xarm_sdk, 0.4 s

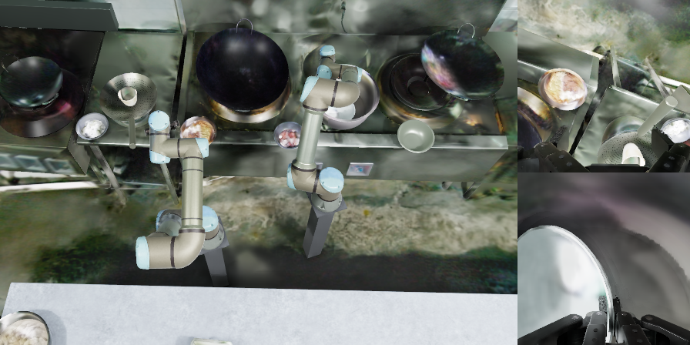R 567 -566 13, -28 -8 -96, 94 16 -29, 7. L 367 367 420, 47 0 -88, -2 100 -1, 88. Camera -858 336 2160, 45 -15 -88, -32 -95 0
right.set_servo_cartesian([566.9, -565.6, 13.1, -163.3, 1.5, 100.3])
right.set_gripper_position(73)
left.set_servo_cartesian([367.5, 367.0, 419.8, -179.6, 27.9, -178.7])
left.set_gripper_position(850)

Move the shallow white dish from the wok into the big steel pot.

right.set_servo_cartesian([566.6, -566.1, 7.7, -163.3, 1.5, 100.3])
right.set_gripper_position(0)
